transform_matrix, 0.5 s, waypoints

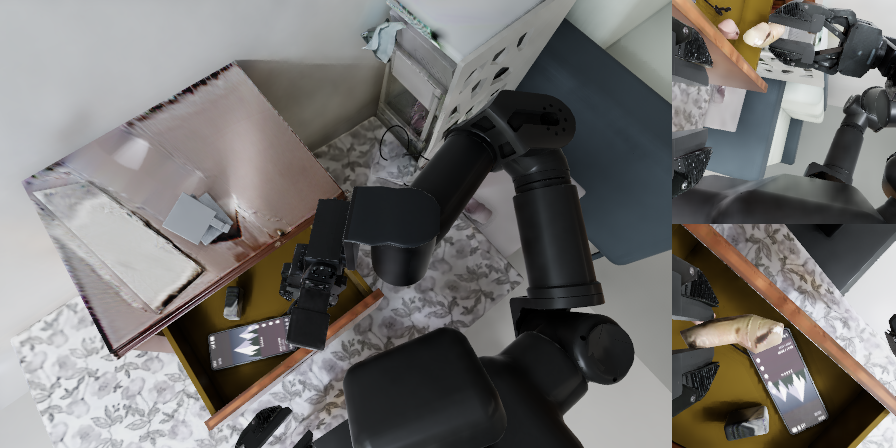R 293 34 459, -3 25 -97, 73 67 15, 23. L 133 165 458, 18 -97 -14, -96 -20 17, 40. Camera 176 53 1167, 27 -19 -94, -59 -81 0
right matrix: -0.686 0.727 -0.032 0.293 0.700 0.671 0.245 0.034 0.199 0.146 -0.969 0.459; gripper: 0.023
left matrix: 0.199 -0.963 0.180 0.133 -0.106 -0.204 -0.973 0.165 0.974 0.175 -0.143 0.458; gripper: 0.040

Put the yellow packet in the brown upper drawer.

right matrix: -0.689 0.724 -0.023 0.298 0.699 0.672 0.245 0.037 0.193 0.153 -0.969 0.398; gripper: 0.000
left matrix: 0.200 -0.963 0.180 0.133 -0.105 -0.204 -0.973 0.164 0.974 0.175 -0.142 0.458
